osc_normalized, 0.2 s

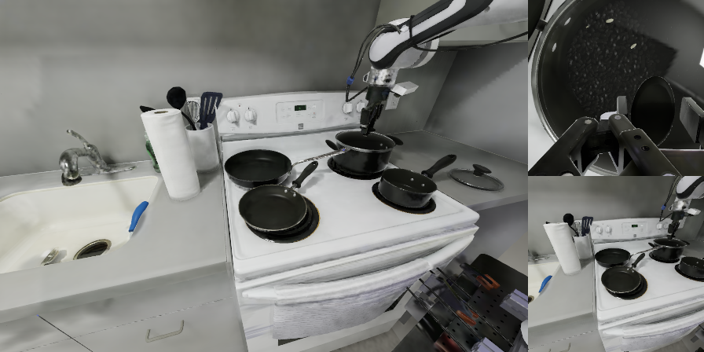R 639 -151 155, -1 0 -100, -20 98 0, 51. Camera 190 575 404, 75 -40 -53, -48 -88 -2

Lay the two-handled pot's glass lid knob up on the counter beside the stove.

[0.000, 0.002, -0.002, 0.000, 0.000, 0.000, -0.16]
